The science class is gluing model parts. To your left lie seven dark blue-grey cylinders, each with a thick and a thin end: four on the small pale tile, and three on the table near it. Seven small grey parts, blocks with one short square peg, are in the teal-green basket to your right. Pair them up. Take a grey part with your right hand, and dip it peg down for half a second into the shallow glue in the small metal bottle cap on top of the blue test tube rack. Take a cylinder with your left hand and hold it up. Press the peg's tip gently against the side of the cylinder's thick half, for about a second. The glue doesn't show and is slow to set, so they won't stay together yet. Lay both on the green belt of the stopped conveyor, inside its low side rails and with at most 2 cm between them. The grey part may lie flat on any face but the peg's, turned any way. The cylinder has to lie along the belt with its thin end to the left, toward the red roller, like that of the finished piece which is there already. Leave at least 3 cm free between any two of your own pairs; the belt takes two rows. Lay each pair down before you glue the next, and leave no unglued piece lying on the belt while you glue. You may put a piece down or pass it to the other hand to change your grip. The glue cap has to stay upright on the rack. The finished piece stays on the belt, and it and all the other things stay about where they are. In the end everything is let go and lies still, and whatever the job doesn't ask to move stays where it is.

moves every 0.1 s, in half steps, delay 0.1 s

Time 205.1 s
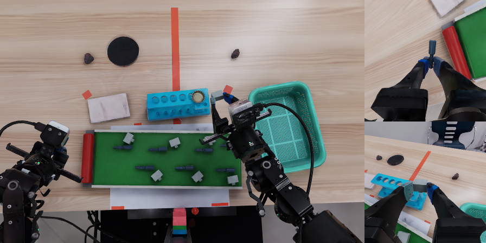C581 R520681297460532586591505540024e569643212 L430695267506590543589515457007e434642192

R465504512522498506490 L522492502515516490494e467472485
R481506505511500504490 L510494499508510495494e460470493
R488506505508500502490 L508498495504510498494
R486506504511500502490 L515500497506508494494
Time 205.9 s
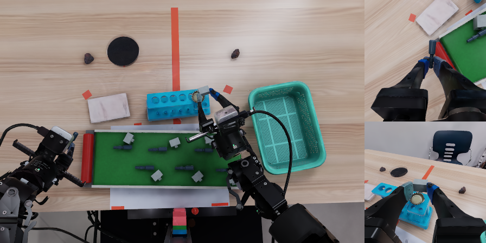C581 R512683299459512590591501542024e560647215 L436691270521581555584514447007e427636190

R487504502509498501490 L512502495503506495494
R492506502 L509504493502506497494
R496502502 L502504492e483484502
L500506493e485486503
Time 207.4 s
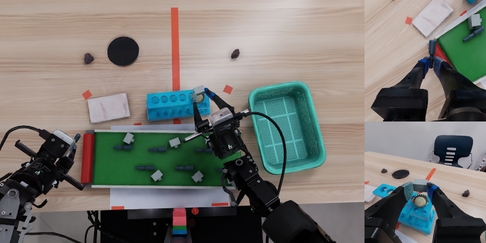C581 R510683299458507590590500543024e557648217 L438692269525579556582513444007e423633190

R499526495
R496516495
R497514498
R497512498
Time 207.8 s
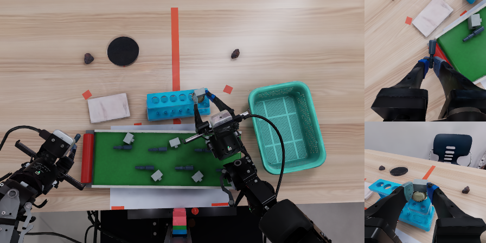C581 R511687299458507591591499542024e555649218 L438692269525579556582513444007e423633190

R497516498
R497512498
R498510496
R499508495
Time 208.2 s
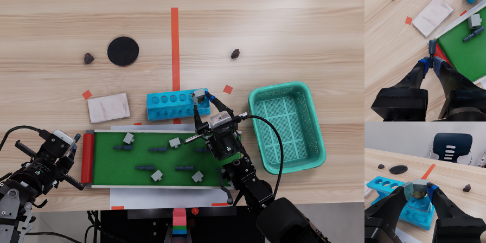C581 R511689299458507591591499542024e554649218 L438692269525579556582513444007e423633190

R499508495
R498506496
R497504498
R497504498
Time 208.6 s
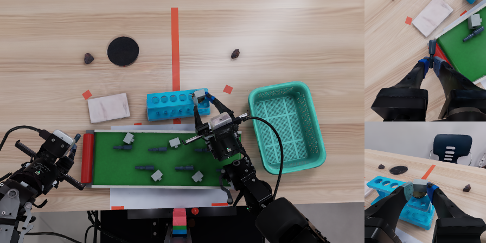C581 R511689299458506591591499542024e553649219 L438692269525579556582513444007e423633190

R497504498
R497504498
R498504496
R499504497
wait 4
R501494498 L518492501508506495494
R503486499 L537486503513512489494
R501472498 L551488500516516489494
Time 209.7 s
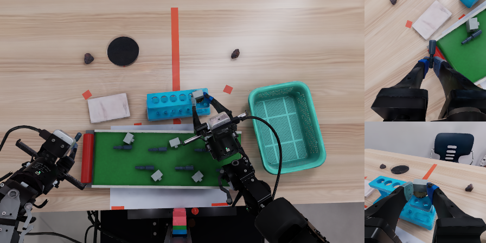C581 R510689298457507590590500543024e553649218 L439690270528576558581513443007e423633190

R504460500 L554490499516516489494e494492499
R496458500492498502490 L554492499515516486494e491492504
R491460499478496501490 L549490499516516489494
R486462496472494500490 L548492501516516489494
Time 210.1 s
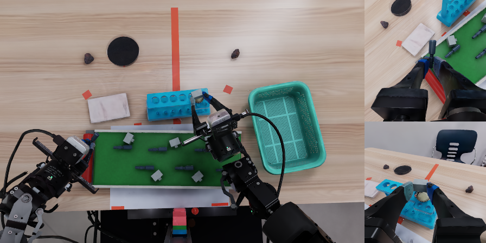C581 R509685298456515588590502544024e558648216 L450688270542566563575514436007e423632190

R482464494471494502490 L549492503517516487494
R481470493469494501490 L548494505517516487494
R480470495469492501490 L548492505516514489494
R480468498469492501490 L548494505516514489494e502508517
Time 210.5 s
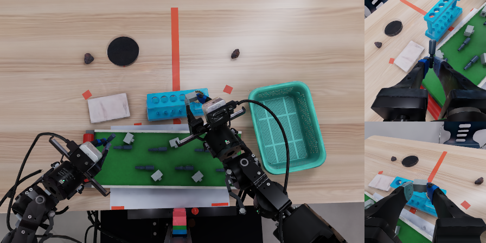C581 R505682295452537579587513547024e563646216 L460686270554554565569516429007e424634191

R481468501470494499490 L550492506517514487494e501510519
R479472499470494499490 L547494507518516490494
R478472498470494499490 L545492510518516490494
R478472498470494499490 L548492510517514487494
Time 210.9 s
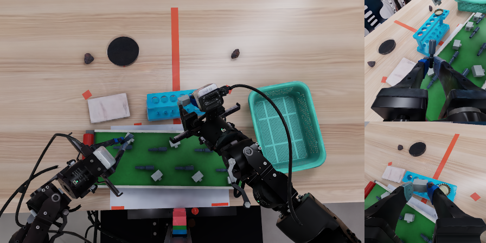C581 R501679293449557564585523547024e564645221 L470684271565541564562519424007e425636194

R473472498471494502490 L546492509517514487494
R474474496471494502490e475502534 L546494509517514487494
R475476495469494501490 L547494511518514490494
R475478495467494501490 L548492512518514490494
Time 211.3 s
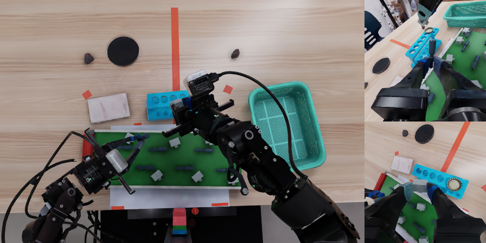C581 R497677290447571546583533545024e561645227 L480683272575527561556524421007e428640198

R480480498471496502490 L544492512516514489494
R487486502484498500490 L526496511510508492494
R488490500486498501490 L518496513508506495494
R489492496484498500490 L518494513510508494494
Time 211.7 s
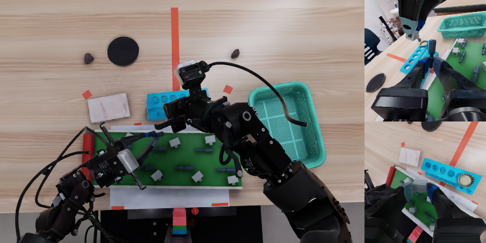C581 R493675288446579529582540541024e557644234 L487681274581516556551527419007e432644202

R489490498486498501490 L519494516510508494494
R491490499488498500490 L513498513506506497494
R493492500493500500490 L510498511
R493494496488500500490 L506498506
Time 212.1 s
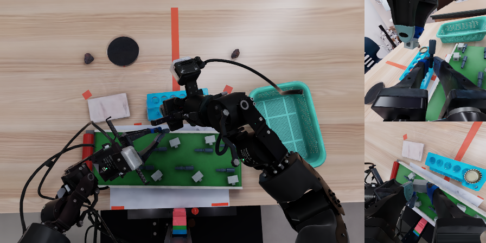C581 R492674287446582520581544539024e555643237 L490680276584511553548530418007e434645206

R493496489483498502490
R492494490481496501490
R494494494486498501490
R497494501e505488515
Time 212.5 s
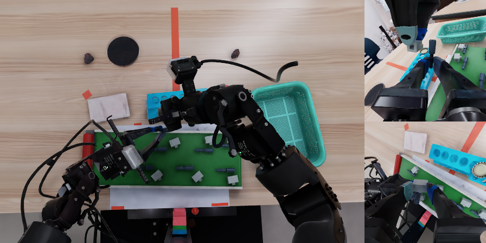C581 R491674284446584508580548535024e553642240 L490680276584510553548531418007e434645206

R499496502e508492510
R503498506
R502496508
R502496508
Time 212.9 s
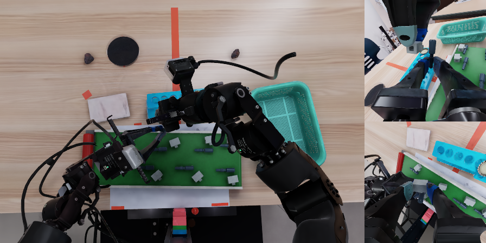C581 R490673283445584505579550535024e554641241 L491680276584510553548531418007e434645207

R501496505
R502498504
hold
hold
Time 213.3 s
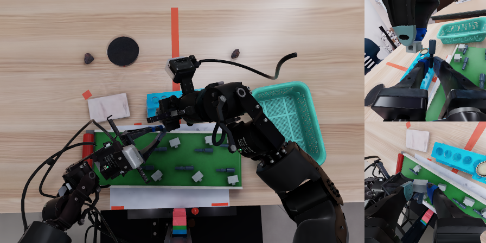C581 R490673284445584506580550534024e554641241 L491680276584510553548531418007e434645207

hold
R501500494
R504500489
R504502489
R503504488
R502504489e513494501
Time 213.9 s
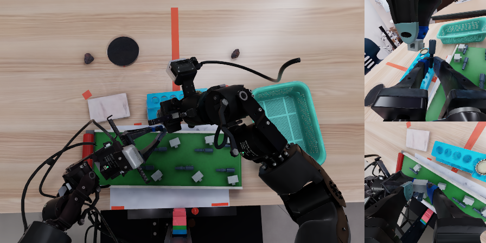C581 R491673283445583507580549535024e555641241 L491680276584510553548531418007e434645207

R502504489e515492502
R504504489
R502502489
R501502494
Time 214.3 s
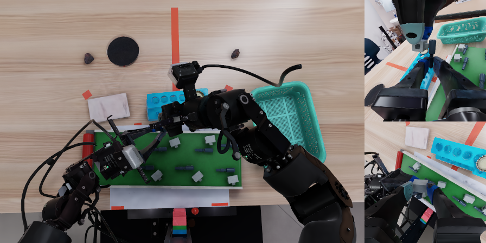C581 R491673281446584507580549534024e557640240 L491680276584510553548531418007e434645207

R500504493
R500502496
R500502496
R500504496
R498502496
R498502496
hold
L480504491495502509494
L459508478488506521494
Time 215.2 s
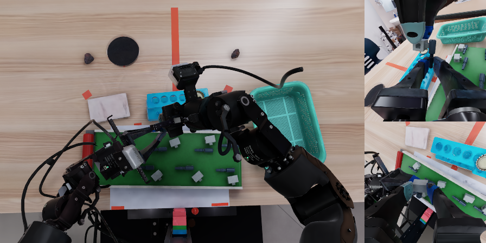C581 R492673281446584507580549534024e558640240 L490680276584512552547531417007e433645206

R499500506 L438504480488506525494
R496498514 L429500486489506523494
R495496516 L437498493491504520494
R473502498505494499490 L436500495491504520494
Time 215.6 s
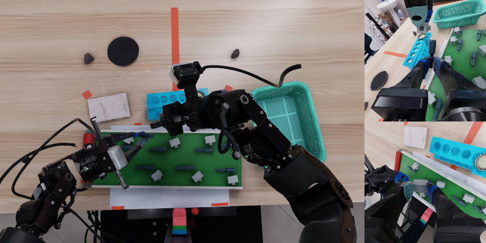C581 R492674282446584507581549533024e557640240 L479682273583530547538530413007e425639205

R455512478506490497490 L431500494488506521494e453452512
R449514472506488497490 L432500497491504520494e454452515
R454520464506490497490 L438500498492506521494
R454524456508490498490 L441500498489506519494
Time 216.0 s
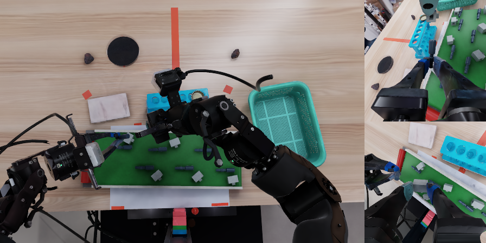C581 R484676278447585507579546540024e553641241 L466682272579544542532529410007e417631207

R453526447505488499490 L434500501491504520494
R452524448505490499490 L431500503491504520494e472456520
R453524449508490498490 L429500502490504522494e474454524
R453524447508490498490 L429500502490504522494
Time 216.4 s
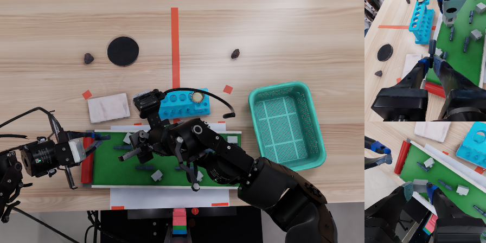C581 R475682269449586508578542547024e548644238 L454683272574558535524525406007e413624209

R454526448505490499490 L438500503491504520494
R458526452505490499490 L445500503491504520494
R466524459505492496490 L454498503493504517494
R472518469504494498490 L461498503493502512494
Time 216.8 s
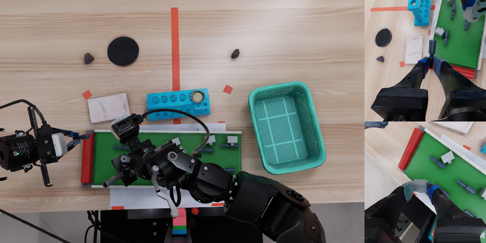C581 R467687259450586508575539554024e543647234 L442683272567569528518522404007e410619212

R478516478504494500490e477512475 L478500501496500507494
R486518485505494499490e481510473 L490498501
R487516483
R487510490503496499490
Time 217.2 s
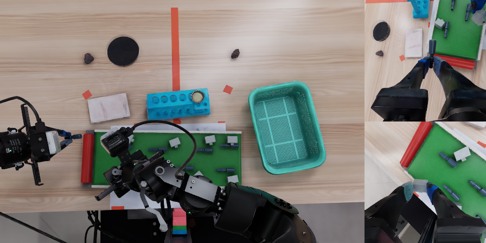C581 R463691254450586508573536558024e539648231 L439683272564573526516520403007e409616215

R491510492 Le497486510
R489508491 Le496484511
R492510490503496499490
R489508491 L500498504
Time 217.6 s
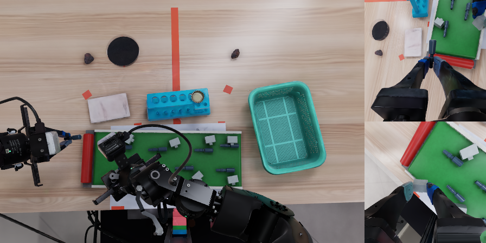C581 R462693252451587509573535559024e538649229 L439683272564573525516519403007e409614216

R491506495e488504486
R494502499e492504486
hold
hold
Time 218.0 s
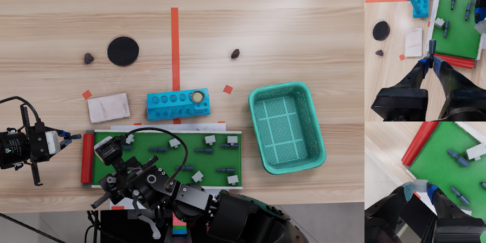C581 R461694251451587509572535560024e536649227 L439683272564573525516520403007e409614216

hold
hold
hold
hold
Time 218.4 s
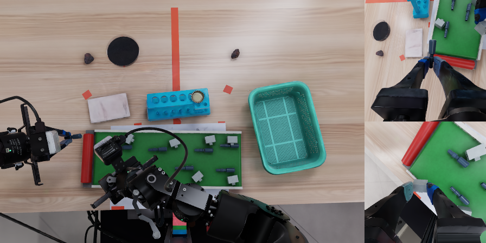C581 R460694251451586509572535560024e536649227 L439683272564573526516520403007e409614216

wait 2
R501510498
R503520495
R503528495
R502530497
R501526498
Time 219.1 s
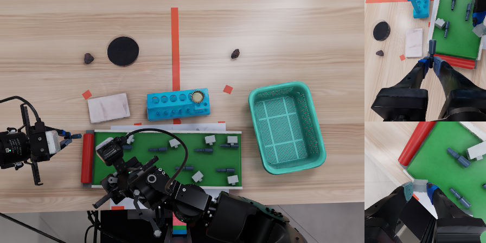C581 R461697251451587509572534561024e536650226 L439683272564573526516520403007e408614216

R499520497
R500516496 Le498488508
R499512497 Le497486510
R499508497
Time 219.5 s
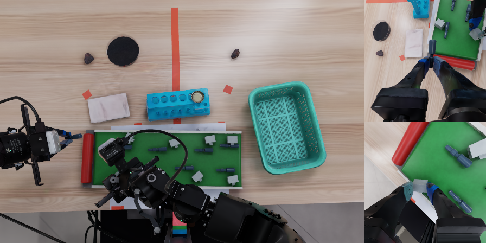C581 R461701251451587509572534561023e536650226 L439683272564573526517520403007e408613217

R499506497
R499504497
R499504497
R498500499500500500514
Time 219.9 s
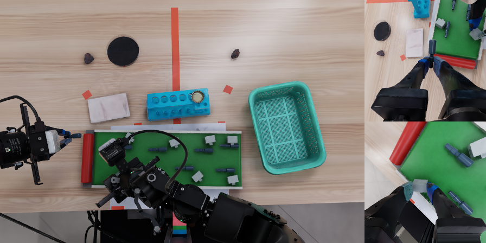C581 R461702251451587509572534561023e535650226 L439683272564573526516520403007e408613217

R499500497500500500514
R499498497500500500510 L503498479497502510494
L509498454490504517494
R500482500 L522502443487508518494
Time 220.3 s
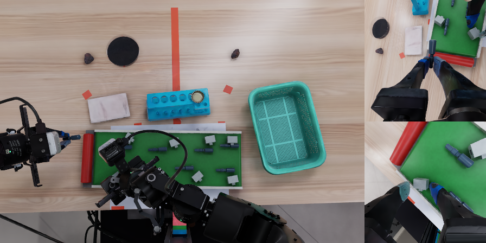C581 R461702251451587509572534561036e535650226 L438683270560576525516519403007e408611216

R500468500 L532512442487508518494
R520452505505506508500 L535516449488508516494
R543448514508514514500 L533516452488508516494
R545462510507514511500 L525512466491506511494
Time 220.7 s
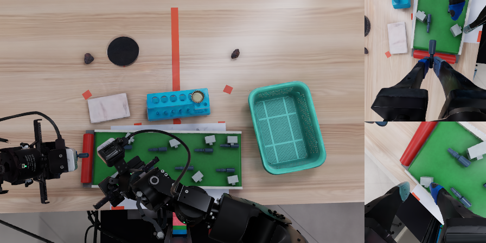C581 R462695251448585512572536560036e539650225 L442685261549585517509514401007e406607213

R549470508506512510500 L524514470492504509494
R561472510506514510500 L522518474491504511494
R574476516507518509500 L530518469490506513494
R543484509504512505500e535496465 L524512479494504506494
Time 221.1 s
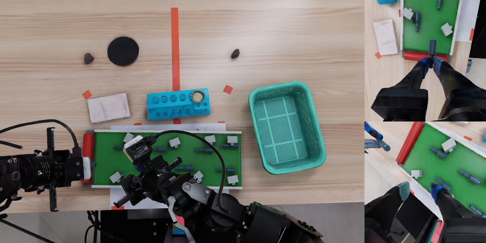C581 R473689253444580520575539554036e550650220 L446687256541591511506510401007e407607213

R544486508503512499509e525496466 L524514484492504505494
R558484508504514498509 L523522485491504511494
R575482514506518494505 L533524483491506511494
R549490511503512495500 L524514486494504506494
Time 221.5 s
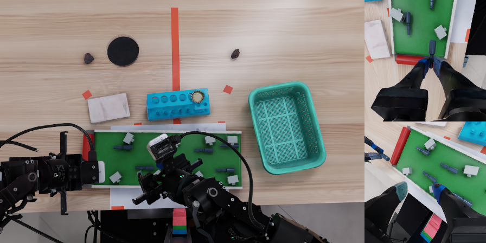C581 R484686255446579528579538548044e558648214 L449691254534594506503506400007e408611215

R546488509504510493509e519492476 L518514501494504506494
R561488510504512489509e522490471 L513522513494504510494
R576488512504514486506 L517524522493504512494
R548492510502508492500 L506516513495502509494
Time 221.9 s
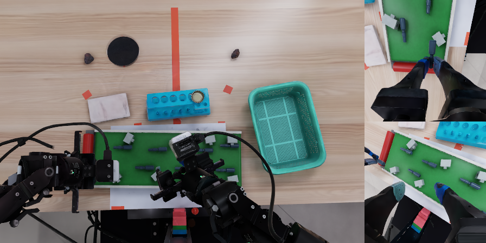C581 R495684258453581534585532542052e563646210 L453695254528596502500501400007e410616218

R549492511502508489509 L503506506
R563490511502508485509e517488480
R579488516504510481505e521484473
R547492507503506490500
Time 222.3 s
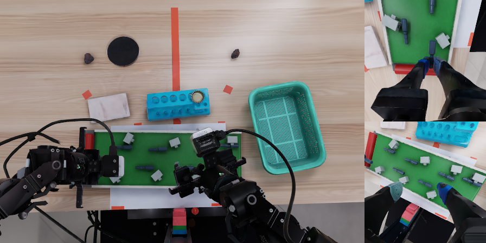C581 R507682260463585538590523536061e568643207 L454696256526597500500500400007e411619220

R549494508503506488509
R558492508504506486509
R564490514505508484506e516486484
R550494509503506488500e507492481
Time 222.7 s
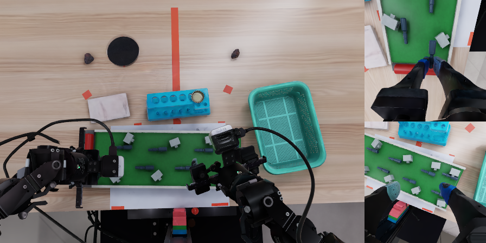C581 R517681262472587542593514533069e571641205 L453696256526597500500500400007e411619220

R526496504501504494500
R521496503501502494509
R524496503502504492509
R527496505503504490506e497498489
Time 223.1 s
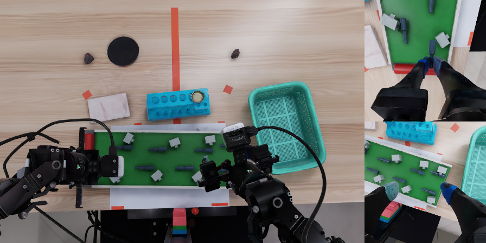C581 R523680263478587544595509530075e572640203 L453696256525597500500500400007e411619220

R522498502501502491500e494502487
R517498503501502494500
R514496504502502497500
R515496502500502496500
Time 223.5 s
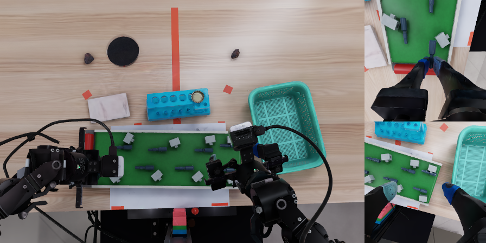C581 R528680264484588545596503528079e572639201 L453696256525597500500500400007e411619220

R517498503501502494500
R512498503e493504491
R508498502e492504490
hold
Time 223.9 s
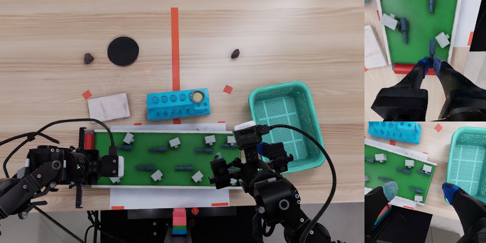C581 R530679265487588546596500527079e572639201 L453696256525597500500500400007e411619220

hold
hold
L497506501
L494514499
L494520499
